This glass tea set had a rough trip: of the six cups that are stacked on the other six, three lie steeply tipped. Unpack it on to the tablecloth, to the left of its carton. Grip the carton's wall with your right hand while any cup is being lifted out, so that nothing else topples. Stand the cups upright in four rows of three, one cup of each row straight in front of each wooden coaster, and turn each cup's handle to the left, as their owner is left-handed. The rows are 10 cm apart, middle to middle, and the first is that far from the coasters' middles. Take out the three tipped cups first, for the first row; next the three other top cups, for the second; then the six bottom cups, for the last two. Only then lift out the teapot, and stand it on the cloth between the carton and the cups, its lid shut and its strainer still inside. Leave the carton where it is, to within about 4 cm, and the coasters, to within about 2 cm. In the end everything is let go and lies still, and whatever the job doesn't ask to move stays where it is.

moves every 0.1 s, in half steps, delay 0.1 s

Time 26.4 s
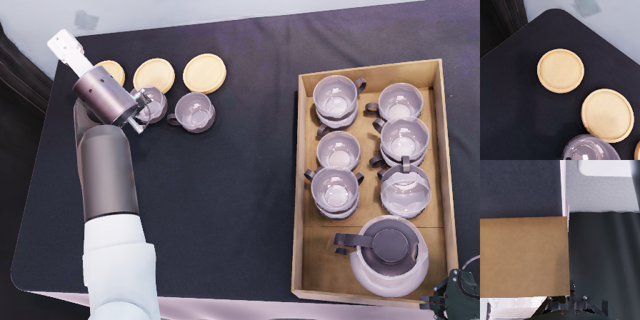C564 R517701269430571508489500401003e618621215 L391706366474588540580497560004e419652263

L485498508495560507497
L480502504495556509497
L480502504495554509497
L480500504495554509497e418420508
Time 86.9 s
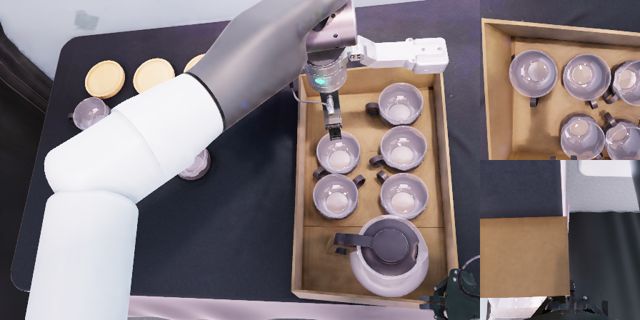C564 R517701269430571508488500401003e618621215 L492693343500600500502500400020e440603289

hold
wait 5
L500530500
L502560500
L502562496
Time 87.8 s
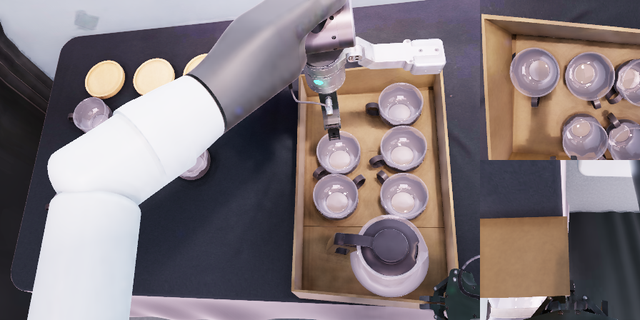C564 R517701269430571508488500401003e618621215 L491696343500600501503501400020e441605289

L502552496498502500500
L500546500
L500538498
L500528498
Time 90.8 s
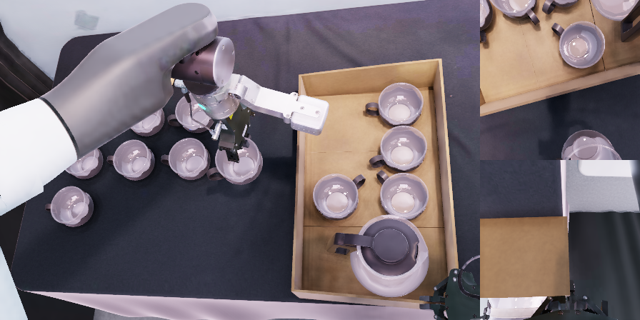C564 R517701269430571508488500401003e618621215 L450690334500600500465500406004e404590281

L366530469498530500498
L366530471498530500498
L365530471500528500498
L366532471500526500498e434526438
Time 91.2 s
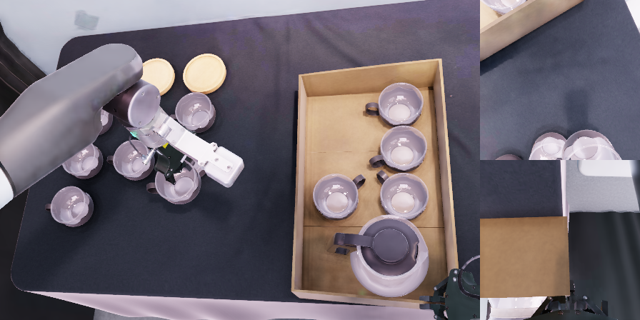C564 R517701269430571508488500401003e618621215 L423696329500600500444500417004e389591270

L366536469498524500498e442534439
L393542474498518498498
L416544482500514498498
L455542490500508500498
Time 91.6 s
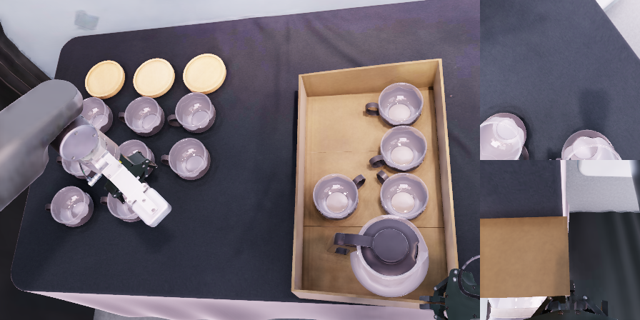C564 R517701269430571508488500401003e618621215 L400703324500600500430500429004e379596261

L477542492
L496530498e502524504
L496520498e500522500
L500510500
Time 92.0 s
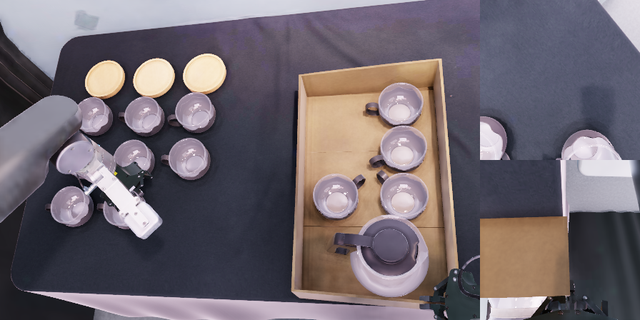C564 R517701269430571508488500401003e618621215 L396710323500600500428500430004e379599261

hold
L498498504
L498498504
hold
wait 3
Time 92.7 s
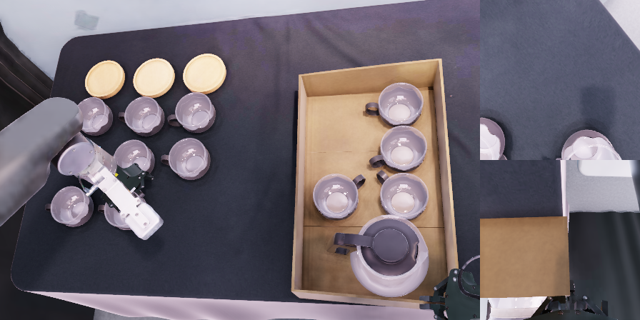C564 R517701269430571508488500401003e618621215 L396711323500600500429500430004e379600261

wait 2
L500500500500500500518
L500500500500500500518
L500500500500500500514
hold
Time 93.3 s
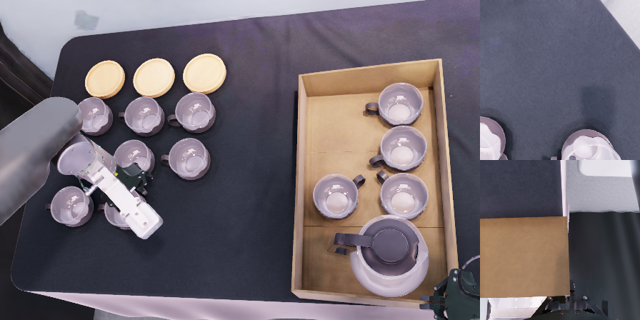C564 R517701269430571508488500401003e618621215 L396711323500600500429500430018e379600261

hold
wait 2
L500476500
L500450500
L536434500500502498500
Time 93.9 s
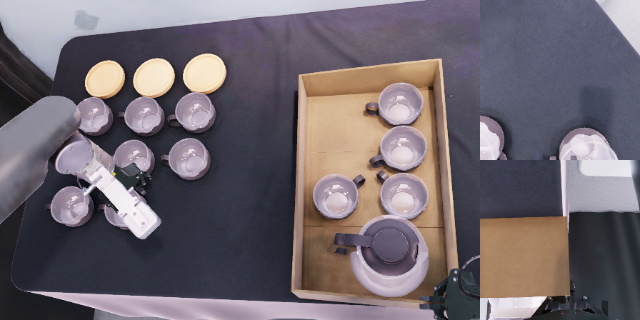C564 R517701269430571508488500401003e618621215 L395708322499600499429499430020e379599260

L568432495
L608450491498508496500
L629468487498512496500
L643480484496514496500
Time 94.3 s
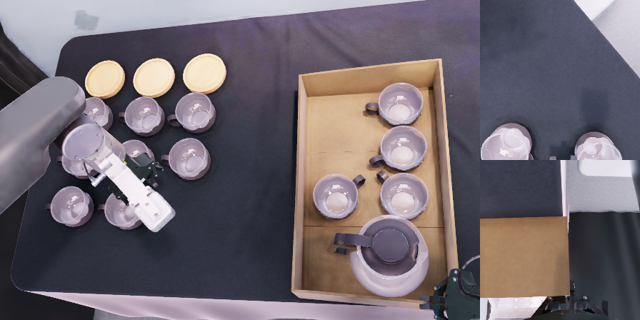C564 R517701269430571508488500401003e618621215 L410698321500600498427499432020e379596260

L643484482496514496500
L641484482496514496500
L641486478494514497500
L641486478494514497500
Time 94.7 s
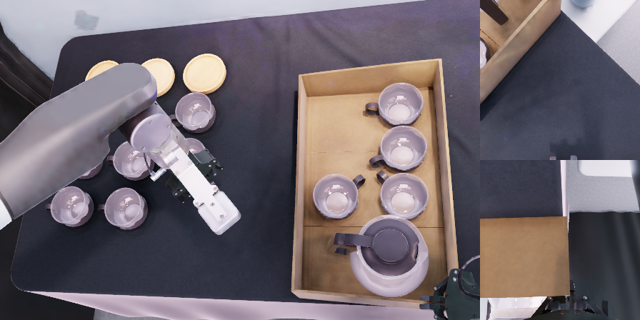C564 R517701269430571508488500401003e618621215 L438694318503600495422499438020e388594270

L641488478494514497500
L641486480494514497500
L639486482496512496500e593488549
L637486482495512494500e599486544
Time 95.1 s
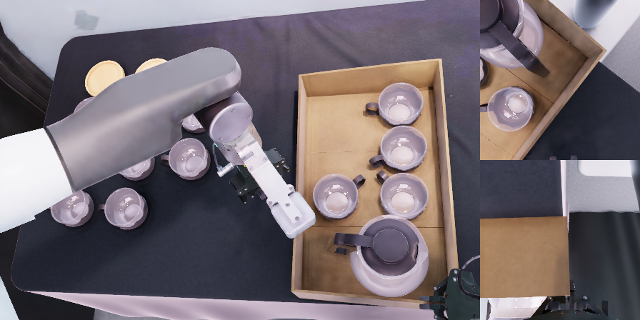C564 R517701269430571508488500401003e618621215 L466691314505599489417498445020e403594281

L635486485496514496500
L635490485498512498500
L641494480498510496500
L615516483496508496500
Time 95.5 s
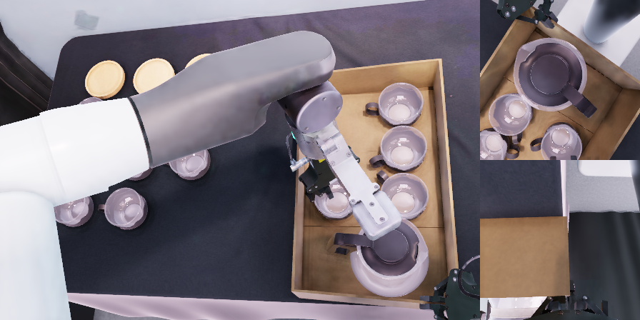C564 R517701269430571508488500401003e618621215 L494689310507599486412500452020e423594288

L587536487496506498500e589518507
L543528492e553506503
L510510497
L496502502
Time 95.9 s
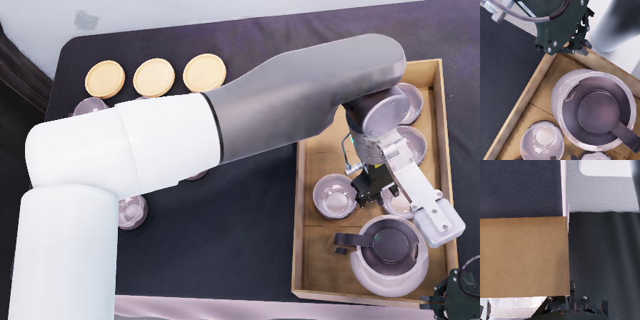C564 R517701269430571508488500401003e618621215 L509693308508598484411500455020e438597289

hold
hold
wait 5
L502530498500496500500
L503560494502490500500
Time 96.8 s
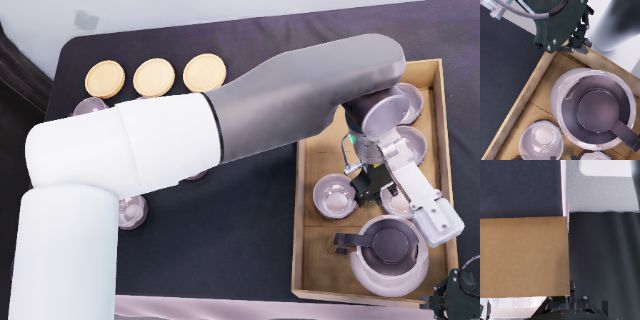C564 R517701269430571508488500401003e618621215 L509694308508598484411500454020e438597289

L501560488500492502500
L501550488
L504548496500498500500
L501540494
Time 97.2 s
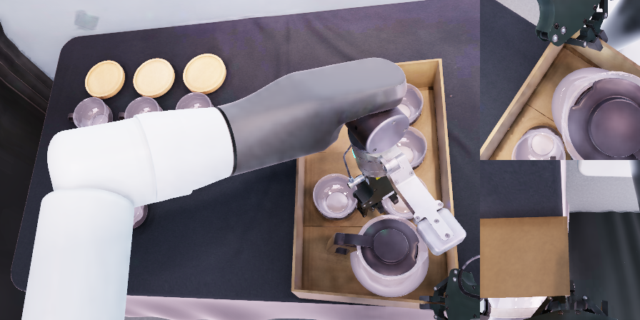C564 R517701269430571508488500401003e618621215 L509704308508599486413500450020e440602289

L501528494
L502514498500500500481
L500506498500500500481
L502502498500500498490
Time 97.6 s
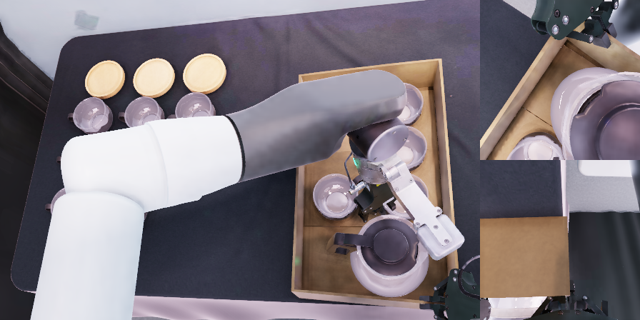C564 R517701269430571508488500401003e618621215 L509709307508599485414500450008e441605289

hold
hold
hold
L502486498
L502472498
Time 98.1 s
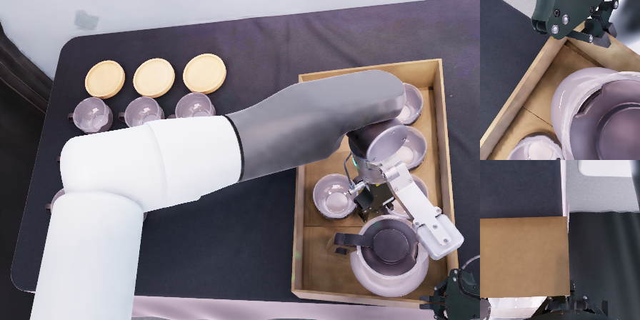C564 R517701269430571508488500401003e618621215 L509709307509599485414500450004e440605289

L502448500
L504434500
L496416500500494500498
L488406501500490500498
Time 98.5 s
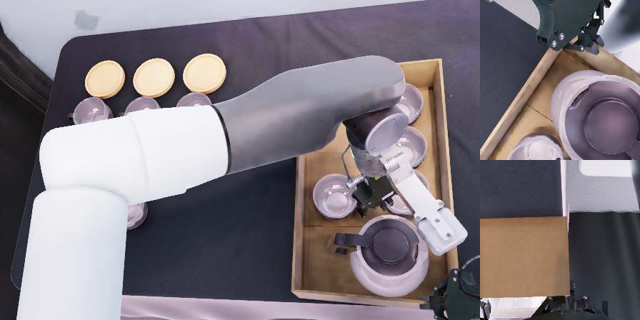C564 R517701269430571508488500401003e618621215 L509699306508598485414499449004e438600289

L492440505502494498498
L500476502
L502498496
hold
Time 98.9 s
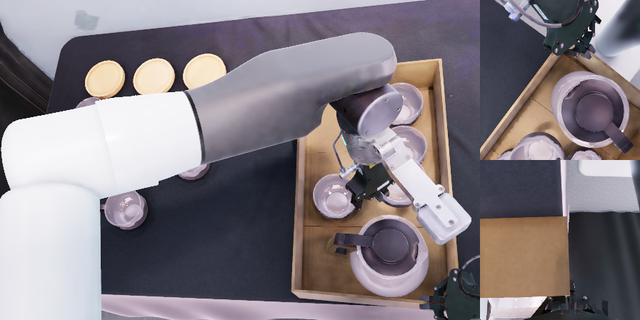C564 R517701269430571508488500401003e618621215 L507689307509599485416500445004e433593289

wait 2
L482466498500496500498
L462432498500492500498
L416444504502484498498
L378474502502478498498
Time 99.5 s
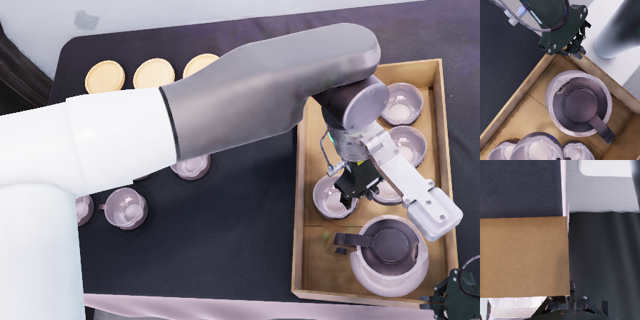C564 R517701269430571508488500401003e618621215 L501682306510598486419500442004e426589287

L355504498498472502498e379472458
L355514498498470502498e388478449
L355520498500468502498
L355522496500466500498
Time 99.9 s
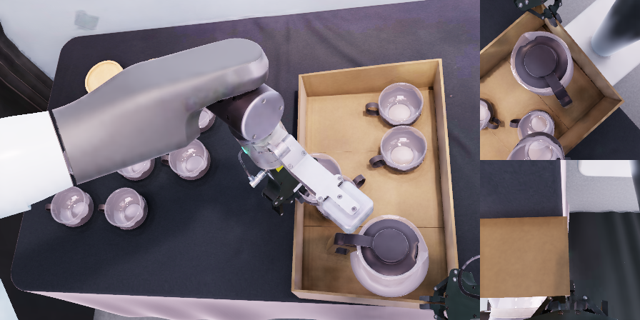C564 R517701269430571508488500401003e618621215 L474682307513598488431500427004e404585279

L355522494500466500498
L355520496500466500498
L359522496498466500498
L359524496498468498498
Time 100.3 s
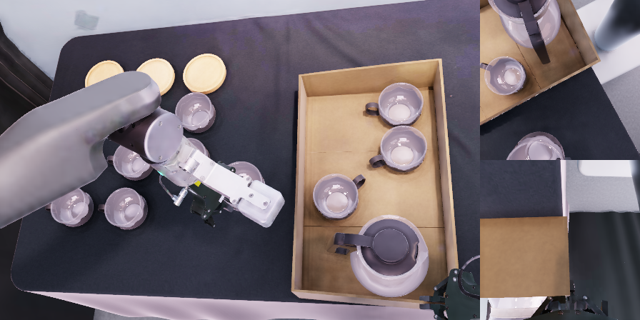C564 R517701269430571508488500401003e618621215 L445686306515599492450500413004e384587264

L367544495500470500498e440542420
L371564499500470500498e455548434
L419584492498476498498
L455594496498484500498
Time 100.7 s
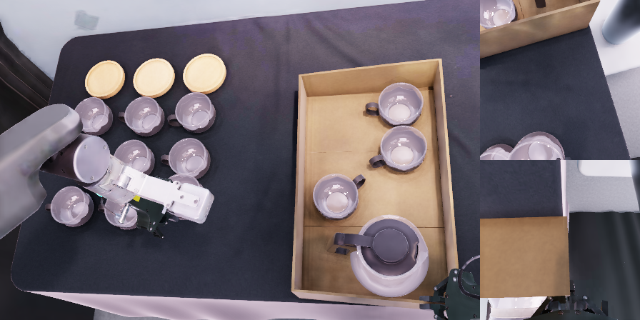C564 R517701269430571508488500401003e618621215 L420696307517598496469501405004e373594251

L485576489496494500498
L493556491
L499534494
L498524496e500520502
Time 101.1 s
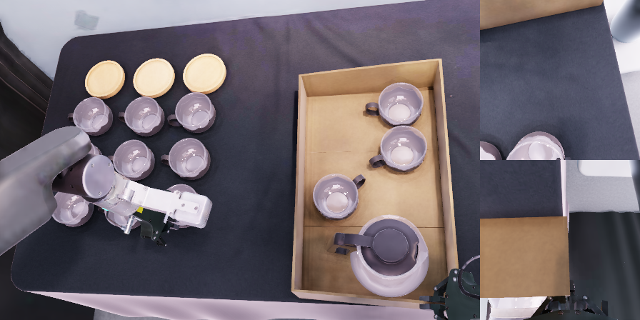C564 R517701269430571508488500401003e618621215 L417709306517598496474501404004e374598253

L498512496e498516498
L500504498
hold
hold
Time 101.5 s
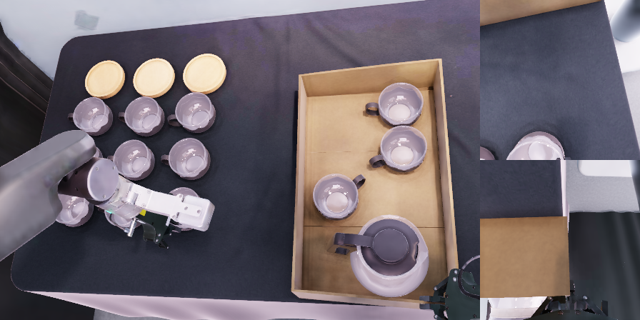C564 R517701269430571508488500401003e618621215 L417711306517598495473500404004e374600253

L498502500500500500518
L498502500500500500518
L500502498500500500514
L500500498
hold
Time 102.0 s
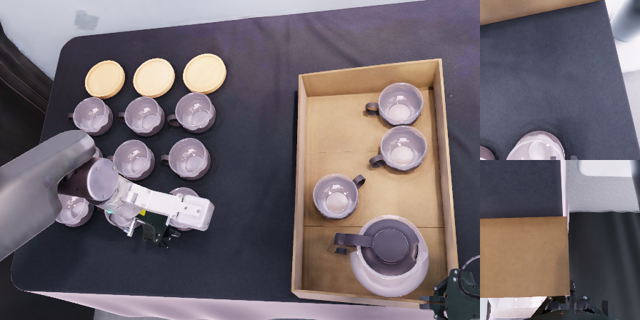C564 R517701269430571508488500401003e618621215 L417711306517598496473500404020e374600253

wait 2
L500478500
L498452500
L527434505502502500500
L555430509
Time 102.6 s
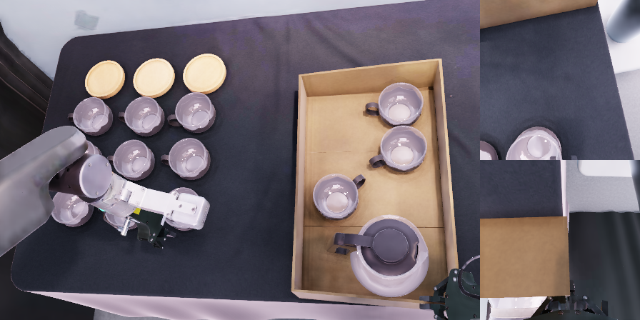C564 R517701269430571508488500401003e618621215 L417705305516598494473499404020e373598252

L599444506502508500500
L625460506502512500500
L639470500500516498500
L637474503500514500500
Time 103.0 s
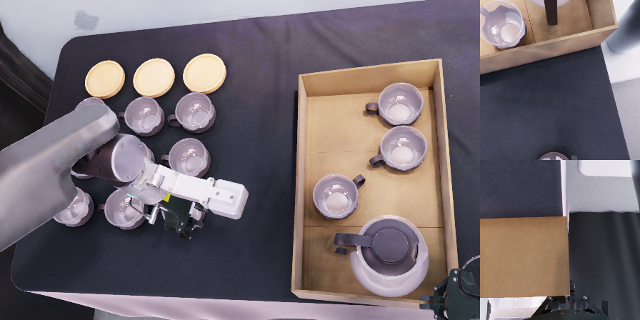C564 R517701269430571508488500401003e618621215 L436695306516598494469499405020e378596258

L637478503502514500500
L639478498502516500500e574510573
L636482497500514500500e581514568
L641486498500512498500
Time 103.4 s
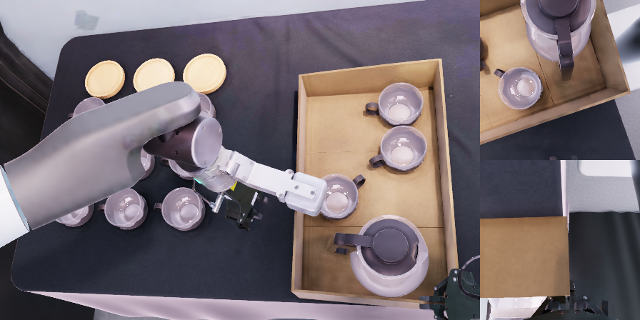C564 R517701269430571508488500401003e618621215 L463691306515599493461500408020e391595272

L615510501500510498500
L589530501500508500500
L544526500
L518508498
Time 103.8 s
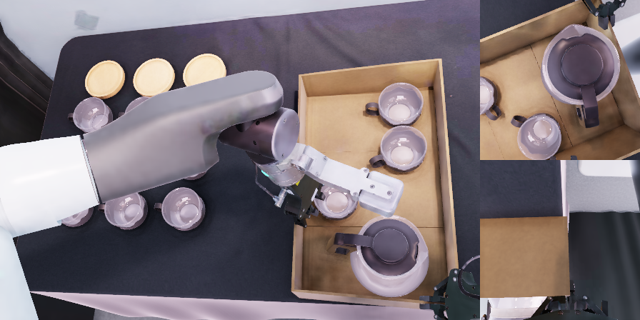C564 R517701269430571508488500401003e618621215 L483693306515599492456500410020e405599282

hold
hold
hold
L504536502
L508572499
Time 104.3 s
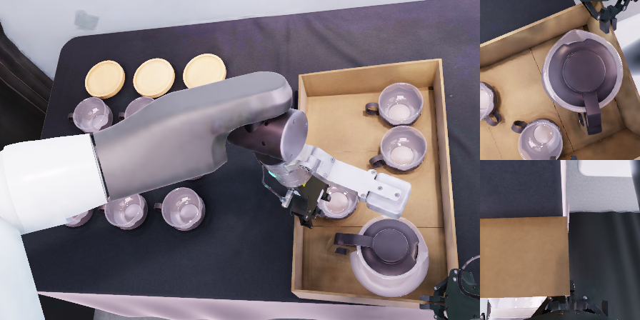C564 R517701269430571508488500401003e618621215 L485694306516599493456500410020e408600283

L503576492
L501562490
L500540496
L498530496
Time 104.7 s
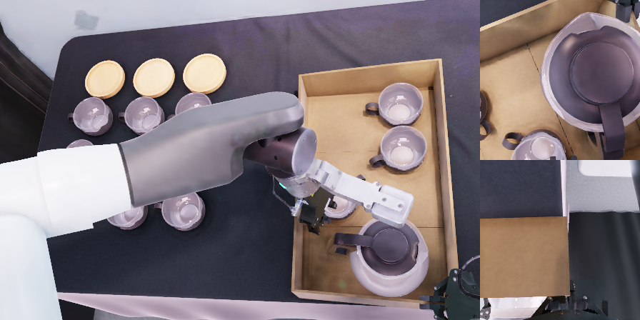C564 R517701269430571508488500401003e618621215 L486706306516598493456500410020e410606284

L498516498500500500481
L498508498500500500481
L498502498500500500490
hold
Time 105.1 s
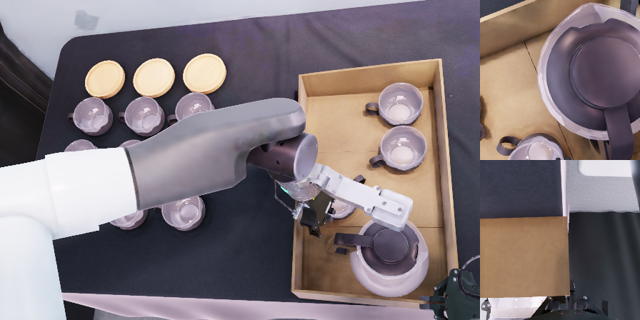C564 R517701269430571508488500401003e618621215 L486709306516598492456500410005e411608284

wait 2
L498486498
L498470500
L500444502
L502426504
